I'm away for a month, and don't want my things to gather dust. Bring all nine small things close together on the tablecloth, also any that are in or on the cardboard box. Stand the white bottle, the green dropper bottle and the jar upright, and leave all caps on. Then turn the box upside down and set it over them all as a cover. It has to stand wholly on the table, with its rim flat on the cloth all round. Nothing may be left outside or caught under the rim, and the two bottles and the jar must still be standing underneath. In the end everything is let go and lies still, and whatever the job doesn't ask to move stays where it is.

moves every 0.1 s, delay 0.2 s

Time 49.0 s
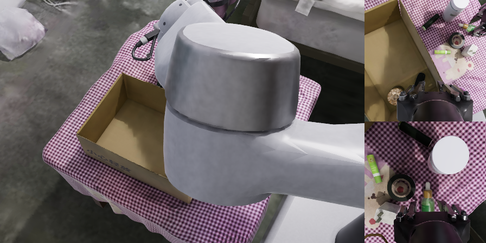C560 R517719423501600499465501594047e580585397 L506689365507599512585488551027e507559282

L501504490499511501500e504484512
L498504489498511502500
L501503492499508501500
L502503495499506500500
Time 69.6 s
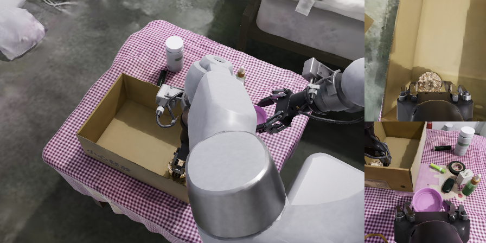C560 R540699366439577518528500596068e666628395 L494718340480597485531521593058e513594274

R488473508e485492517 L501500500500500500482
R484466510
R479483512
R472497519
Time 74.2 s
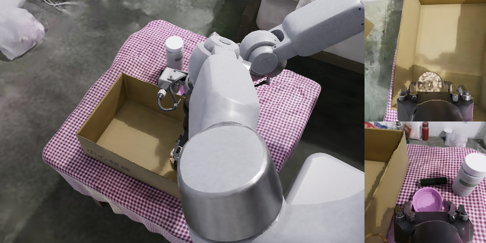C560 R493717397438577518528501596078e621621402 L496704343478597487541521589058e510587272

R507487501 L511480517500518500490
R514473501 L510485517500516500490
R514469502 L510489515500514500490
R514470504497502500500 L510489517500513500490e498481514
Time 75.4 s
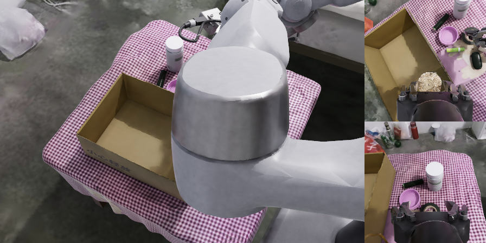C560 R511694410442580513540514590079e641610417 L508687365475597503586520547058e508569283

R512483519496504500500 L510492517499514500490e504479517
R515483519494504500500 L513490523499519500490e506471525
R514484521496504500500e514480512 L510490527500520502490
R513487518497504499500e510480512 L510495525499519501490
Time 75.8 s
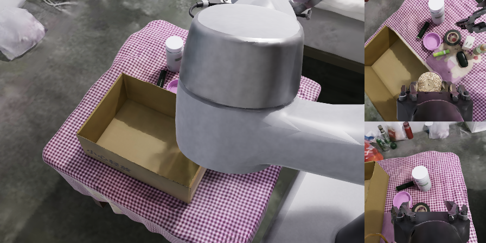C560 R517688419443582510546521586079e648604421 L514683374477597509594520526058e510561291

R509488512497502500500 L510508521499519501490e515477532
R508490512498502500500 L503517518499519503490
R504495507 L501529506498519501490
R500496503 L502534501499519500490
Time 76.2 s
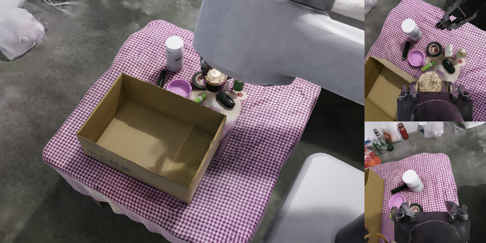C560 R522684425444583509550525583079e652599424 L519685385480596517598521495058e514554302

R500498501e498490505 L500537496499518500490e506510511
R500498501e497488506 L501537495498518500490e507511512
R500498502 L498536495498519501490
R500498501 L498535495499518501490
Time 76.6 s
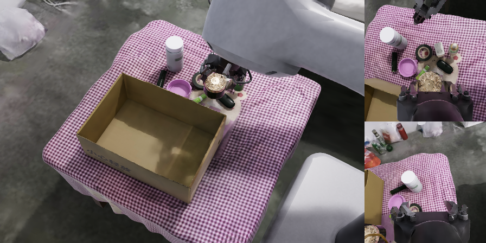C560 R522683425444583509550525583079e652597425 L520697386485597521593521471058e516558306

R500498501 L499523494499510501490
L499520494499508500490e499517496
L500520498499511500490e498520495
Re498491504 L501521496499509499490
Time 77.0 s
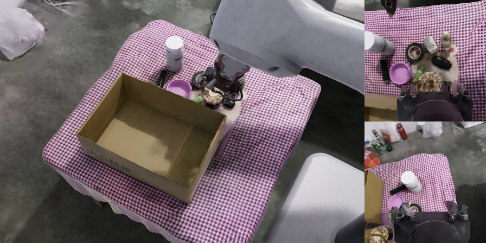C560 R521683425444583509550525583079e651595426 L520707385488596524585522453058e518563309

Re497490505 L502516499500504499490
L499514497
L501513497e498518493
L501511497e497518491
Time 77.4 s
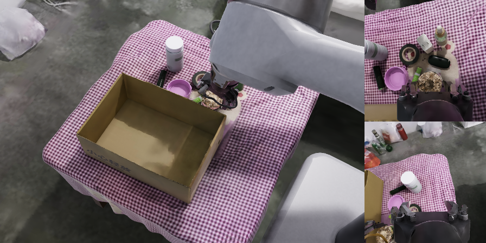C560 R522683426444583509550525583079e651593427 L520713385491597524582521447058e518569307

L502510497
L501509498
Re498494503 L501510498
Re497493503 L502508498e500512495
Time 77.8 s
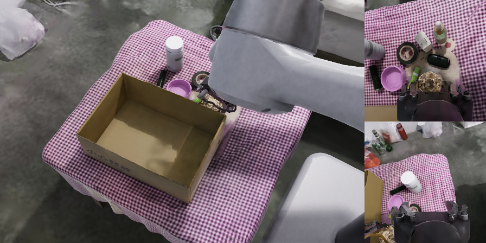C560 R522683426444583509550525583079e651593427 L519716385491597524582521447058e518573306

L502505497e499509494
L502503498
L501502498
L501502497
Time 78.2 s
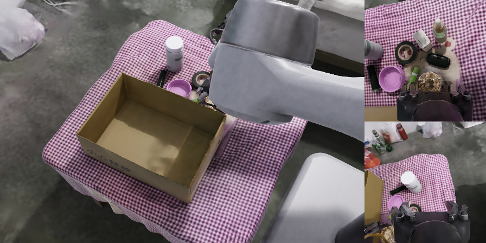C560 R522683426444583509550525583079e650591428 L520718385491597525582521447058e518576305

L501502497
L501502497
L501502497
L501502497
L502502498
L502501499
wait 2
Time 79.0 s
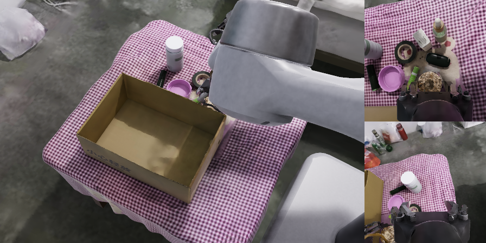C560 R522683426444582509550525583079e650592428 L520718384491597524582521447058e518576305

R495505492493504500460 L501500500500501500514
R490510484487509499460 L501500500500501500512
R486513483485511499460 L501500500500500500509
R487513484485511499472
R490512488488509498484 L501486498
